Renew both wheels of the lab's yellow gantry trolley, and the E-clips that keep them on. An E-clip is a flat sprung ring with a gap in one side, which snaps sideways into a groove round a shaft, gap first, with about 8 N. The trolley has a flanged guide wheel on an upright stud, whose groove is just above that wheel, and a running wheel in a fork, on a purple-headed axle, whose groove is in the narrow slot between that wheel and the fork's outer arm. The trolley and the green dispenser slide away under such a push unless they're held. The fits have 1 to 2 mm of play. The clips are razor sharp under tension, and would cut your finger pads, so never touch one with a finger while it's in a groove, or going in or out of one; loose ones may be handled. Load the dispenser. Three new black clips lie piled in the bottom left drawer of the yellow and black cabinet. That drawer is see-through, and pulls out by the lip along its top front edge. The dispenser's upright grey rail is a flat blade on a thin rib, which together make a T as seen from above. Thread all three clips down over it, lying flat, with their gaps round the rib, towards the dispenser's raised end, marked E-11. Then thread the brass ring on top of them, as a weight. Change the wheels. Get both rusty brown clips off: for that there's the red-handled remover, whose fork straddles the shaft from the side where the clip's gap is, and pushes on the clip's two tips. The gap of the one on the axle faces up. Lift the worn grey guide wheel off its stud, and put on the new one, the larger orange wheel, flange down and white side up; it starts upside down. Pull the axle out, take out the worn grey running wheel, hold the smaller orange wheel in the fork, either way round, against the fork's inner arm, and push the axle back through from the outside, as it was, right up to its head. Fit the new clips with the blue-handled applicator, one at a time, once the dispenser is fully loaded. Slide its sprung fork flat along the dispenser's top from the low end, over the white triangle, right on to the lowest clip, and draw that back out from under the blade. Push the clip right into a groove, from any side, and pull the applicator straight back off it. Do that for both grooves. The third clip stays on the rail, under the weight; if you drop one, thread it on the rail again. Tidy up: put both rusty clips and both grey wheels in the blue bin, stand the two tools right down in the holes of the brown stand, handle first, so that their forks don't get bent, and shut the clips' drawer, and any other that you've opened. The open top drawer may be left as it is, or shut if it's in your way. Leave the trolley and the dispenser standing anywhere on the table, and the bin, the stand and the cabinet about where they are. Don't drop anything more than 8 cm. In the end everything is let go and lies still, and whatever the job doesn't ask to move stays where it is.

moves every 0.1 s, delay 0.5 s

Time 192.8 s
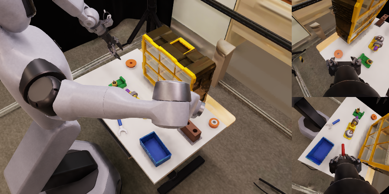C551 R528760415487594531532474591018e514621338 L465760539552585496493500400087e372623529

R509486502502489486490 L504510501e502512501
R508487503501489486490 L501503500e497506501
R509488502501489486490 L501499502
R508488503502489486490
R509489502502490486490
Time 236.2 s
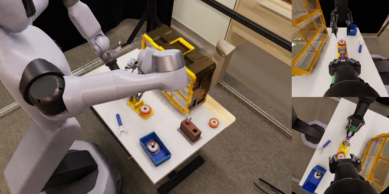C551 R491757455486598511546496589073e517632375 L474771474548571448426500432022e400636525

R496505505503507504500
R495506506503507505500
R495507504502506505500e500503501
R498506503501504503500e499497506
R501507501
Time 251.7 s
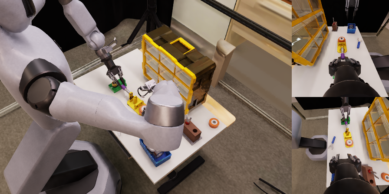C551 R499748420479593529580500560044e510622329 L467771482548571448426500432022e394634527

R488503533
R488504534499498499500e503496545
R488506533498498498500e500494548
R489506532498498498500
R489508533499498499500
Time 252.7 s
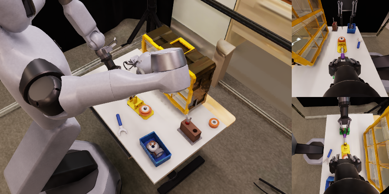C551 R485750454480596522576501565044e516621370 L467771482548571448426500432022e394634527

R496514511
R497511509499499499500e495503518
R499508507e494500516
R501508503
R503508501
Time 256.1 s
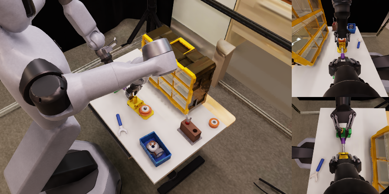C551 R478777469482596519574500568044e511638397 L467771482548571448426500432022e394634527

R500499500500500500470
R500499500500500500470
R500500500500500500470
hold
hold
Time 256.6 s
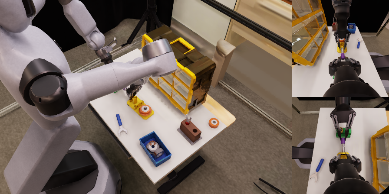C551 R478777469482596519574500568031e511637397 L467771482548571448426500432022e394634527

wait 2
R500490500
R501481499
R502466500
R502457499
R507453488
R511455475
R513470468
R511483467e499473475
R510489465e498475477
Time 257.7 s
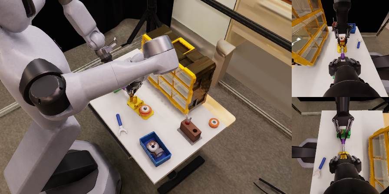C551 R479765469482597519574501567031e512630392 L467771482548571448426500432022e394634527

R508492478
R508495478
R509494471
R514494465
R508496478
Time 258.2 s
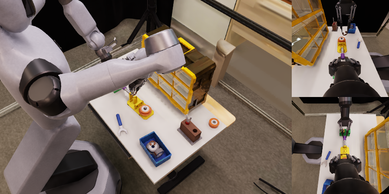C551 R485751454482596520574500568031e513616378 L467771482548571448426500432022e394634527

R507497478
R509497471e497490477
R513497465
R508498477
R508499478
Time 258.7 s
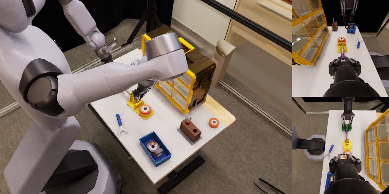C551 R490749441482597519574500567031e513610366 L467771482548571448426500432022e394634527

R510500471
R513501465
R507500478
R507501479
R510502472
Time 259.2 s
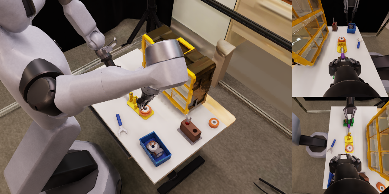C551 R494748428482596519573500568031e512607355 L467771482548571448426500432022e394634527

R513504465e494504466
R508502478e496505477
R507504480
R510507474
R512510468
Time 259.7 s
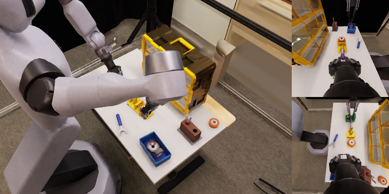C551 R500749414482596519573500568031e510607344 L467771482548571448426500432022e394634527

R509506479
R507509485
R506512487
R505513486
R504510489
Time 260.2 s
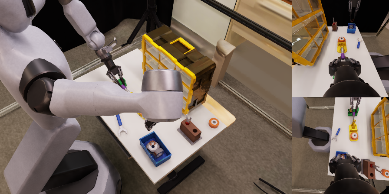C551 R504753400482596519573500568031e508609333 L467771482548571448426500432022e394634527

R503508492
R502508495e501508496
R501508498e502508498
R500508500
R501507500
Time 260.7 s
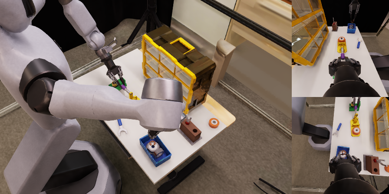C551 R507757394482596519574500568031e508611330 L467771482548571448426500432022e394634527

R501507499
R501506500
R500503500
hold
hold
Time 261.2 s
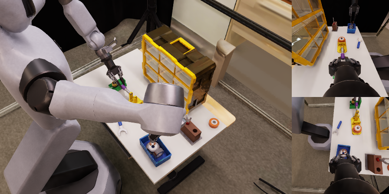C551 R508762392482596519574501567031e508614329 L467771482548571448426500432022e394634527

hold
R501506502
R501513501
R500516500
R500514500
R500511500
R500508500
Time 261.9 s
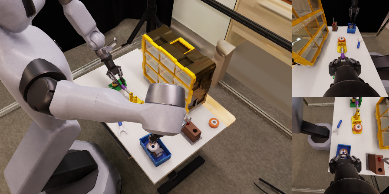C551 R508764392482596519574500568031e510616330 L467771482548571448426500432022e394634527

R500504500
R500504500
R500506500
R500508500
R500507501
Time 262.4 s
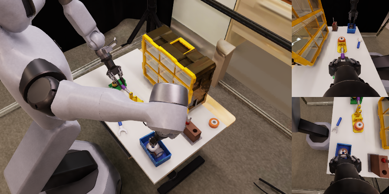C551 R508770392482596519574500568031e512620334 L467771482548571448426500432022e394634527

R500504500
hold
hold
hold
R500500501500500500514
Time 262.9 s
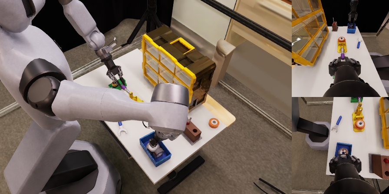C551 R508773392482597519574500568031e513621335 L467771482548571448426500432022e394634527

R500500501500500500512
R500500500500500500509
hold
hold
hold
hold
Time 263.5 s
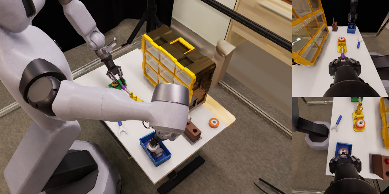C551 R508773392482596519574500568040e513622335 L467771482548571448426500432022e394634527

R500491500
R500482500
R501471501500498499500
R502465501500496497500
R510465505500490493530
R515467508500486490530
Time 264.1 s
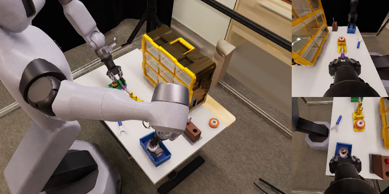C551 R508772392482596519574500568041e512620334 L467771482548571448426500432022e394634527

R522472511500485489521e493480503
R525478511499485490506e496485507
R529483514499485490500
R533485515499485489500
R521491509500491493500
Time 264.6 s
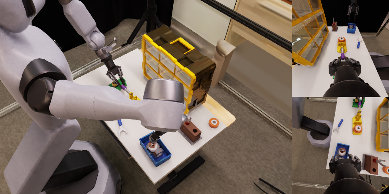C551 R511758393487598517566496575058e508611331 L467771482548571448426500432022e394634527

R522494510500492494500
R529494512499488492500
R523495511500491493500
R522498510500491493500
R529499512499488492500
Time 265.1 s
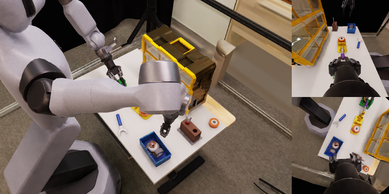C551 R525749399501599514542487590071e507603337 L467771482548571448426500432022e394634527

R524498510499491494500
R524500510499491493500e504504508
R529503512499488492500e505507511
R523502511500492494500
R525502511500492493500
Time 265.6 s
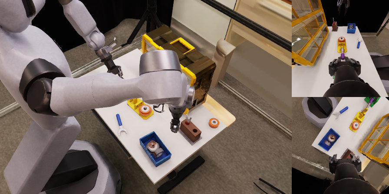C551 R538747405512598515521483596071e508602343 L467771482548571448426500432022e394634527

R529505513499488492500
R523504510499491494500
R524506510499491493500
R529508513499488491500
R524507510499491494500
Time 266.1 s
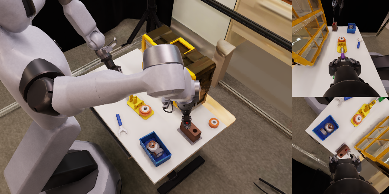C551 R551748410521596517502483598071e510604349 L467771482548571448426500432022e394634527

R524508509500491494500
R529511512500489491500
R523511508499492493500
R522513508499491494500
R528515511499488492500
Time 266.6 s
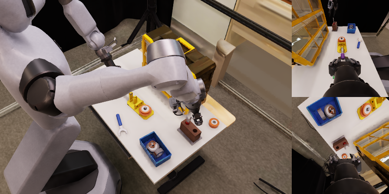C551 R564751416530593520481485597071e512608357 L467771482548571448426500432022e394634527

R522514506499491493500
R521516506499491493500
R522519508499490492500
R518518506499492493500
R513516504499493495500
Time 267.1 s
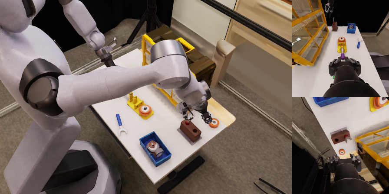C551 R575756422537589526462488592071e514614364 L467771482548571448426500432022e394634527

R510514504499494495500
R508514502499495496500
R505512502499496497500e502514501
R505506501500497498500e502509499
R503505502
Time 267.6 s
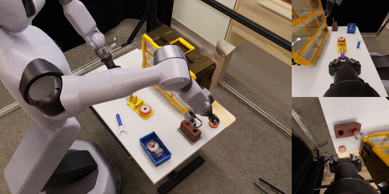C551 R585765426543584532445495584071e517624371 L467771482548571448426500432022e394634527

R504505501500499498500
R502507501
R501508501
R503507501
R502504502
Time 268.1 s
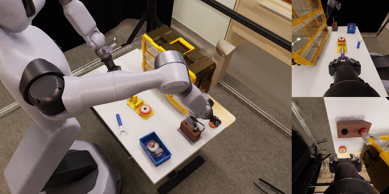C551 R588770427544583535440498580071e518630373 L467771482548571448426500432022e394634527

R501500502
R500499502
hold
hold
hold
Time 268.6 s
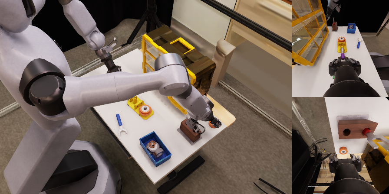C551 R589773427545582534440500580071e518634374 L467771482548571448426500432022e394634527

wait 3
R502506502
R503513503
R501511501
R501509500
R503509502
R502511502
R501508500
R501506501
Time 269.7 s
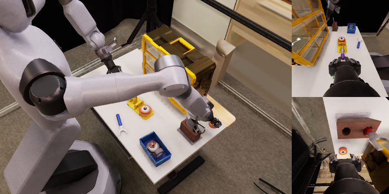C551 R589776429545582535439500580071e518637376 L467771482548571448426500432022e394634527

R501507501
R501508501
R501508500
R501506500
R500504500500499500460
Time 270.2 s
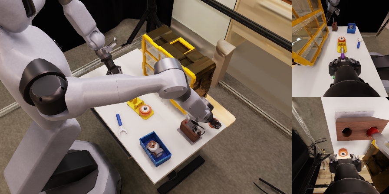C551 R590780430545582535440500580071e518641377 L467771482548571448426500432022e394634527

R500502500500499500460
R500501499500500500460
R500501498499500500460
R500501498499500500460
R500501499500500500460
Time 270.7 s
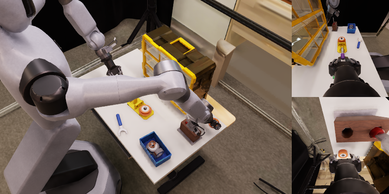C551 R591782431545582535439499579061e517643378 L467771482548571448426500432022e394634527

hold
hold
hold
hold
hold
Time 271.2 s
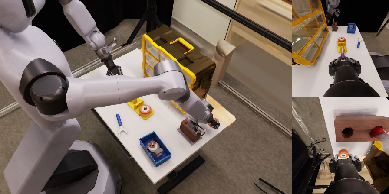C551 R591782431545582535439499579054e517642377 L467771482548571448426500432022e394634527

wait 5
R499492499
R499483499
R498468498
R496457497
R484453495
R474452494
R463456497
R459459499
R454464503
R453466504
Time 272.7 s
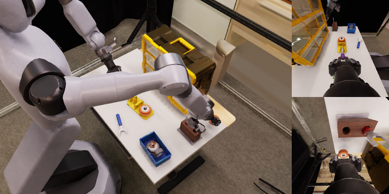C551 R588768428546582535440500580054e517629373 L467771482548571448426500432022e394634527

R458473506
R464478506
R467481506
R480487505
R479489507501499501490
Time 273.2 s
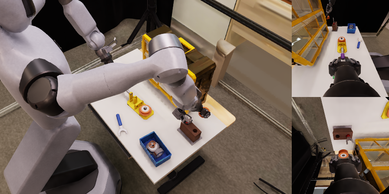C551 R567749427545582535439500580054e512608366 L467771482548571448426500432022e394634527

R473486508502499502490
R468484511503499503490e494489489
R469486511506499508490e496493476
R467487512510499513490
R471487511510500515490
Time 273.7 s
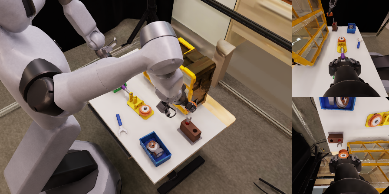C551 R553742428545583535439499579054e508599362 L467771482548571448426500432022e394634527

R472489511510500516490
R475489512510500515490
R475491511509500516490
R477492513508501516490
R479493513507502516490
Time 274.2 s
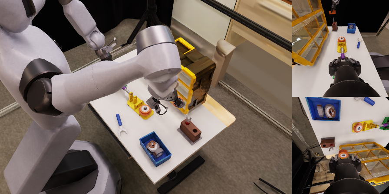C551 R535737433528585545440479577054e506597352 L467771482548571448426500432022e394634527

R478495512507501516490
R478496511506502516490
R478498512505503517490
R478498514505502517490
R479500513504503517490
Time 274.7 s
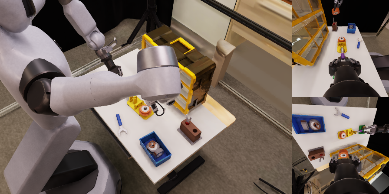C551 R520734438502582558452450572054e507601342 L467771482548571448426500432022e394634527

R479500513504504517490e508518501
R479501513503504518490e508518504
R479503514502505518490
R480504516501506517490
R478505515500505517490
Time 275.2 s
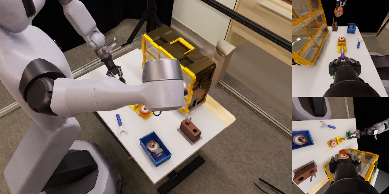C551 R507733444480573565475432569054e510608340 L467771482548571448426500432022e394634527

R479507516499506516490
R480509516499507516490
R479511516499508516490
R481513517498509515490
R481514518497510515490
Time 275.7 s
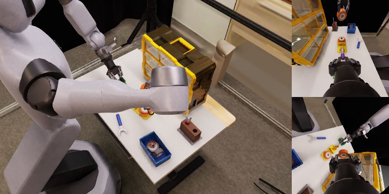C551 R495735451463562570505427568054e514617345 L467771482548571448426500432022e394634527

R482516519497510514490e505526511
R485521518497511512490e505529510
R489520517497512511490
R493513511498507507490
R497511509499505504490
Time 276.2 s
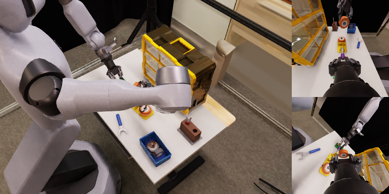C551 R485741459459552575538436566054e517626353 L467771482548571448426500432022e394634527

R501512510499506503490
R499512508499504503490
R500509507499503503490
R501507506
R500505504
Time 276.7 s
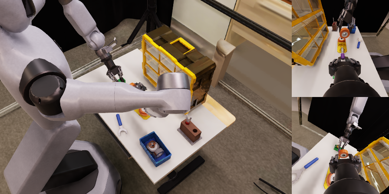C551 R480751466463550579558447561054e519637359 L467771482548571448426500432022e394634527

R501505503
R501505503
R500505503
R500503503
R501500502
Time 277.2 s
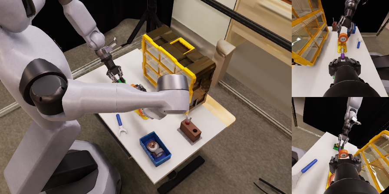C551 R480756468465550579564450559054e519641362 L467771482548571448426500432022e394634527

R501498502
R501498502
R501498502
R501498502
R501498502
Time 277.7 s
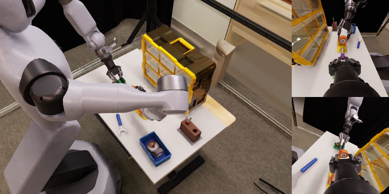C551 R480759468465550579564451559054e519645364 L467771482548571448426500432022e394634527

R501498502
R500498502
R500498502
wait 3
R500507501500501500490
R500515501
R499520499500500499490
R500517499
R501514500
R500510500
R500508499e499502511
R500507499e499501512
R502509497
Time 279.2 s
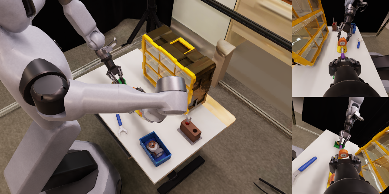C551 R480765469466550580563449558054e519648366 L467771482548571448426500432022e394634527

R504508498
R501509497
R500507497
R500504498
R500502499e499500506
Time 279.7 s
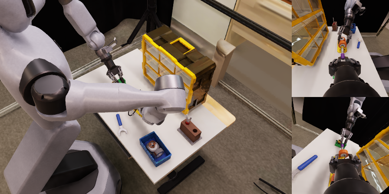C551 R480768469466549580563449558054e518650369 L467771482548571448426500432022e394634527

R499502499e499499506
hold
hold
hold
hold
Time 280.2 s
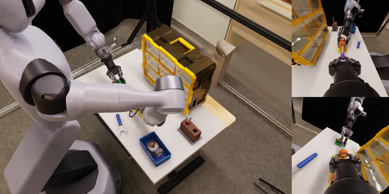C551 R480771468466549580563449558054e518652370 L467771482548571448426500432022e394634527

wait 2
L503500497
L506500493
L508501491
L508501490
L505500494
L504500494
L505501494
L506501493
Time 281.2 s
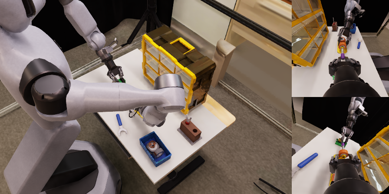C551 R480771468466550580563449558054e518652371 L469771480548571448426500432022e395634527

L505501494
L505500494
L505501494
L503501496
hold
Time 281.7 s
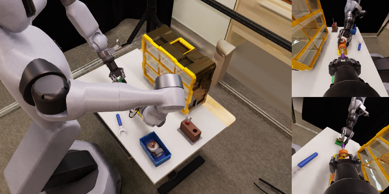C551 R481771468466550580563449558054e518651371 L471771477548571448426500432022e397635526

hold
hold
R500500500501500500515
R500500500501500500515
R500500500500500500512
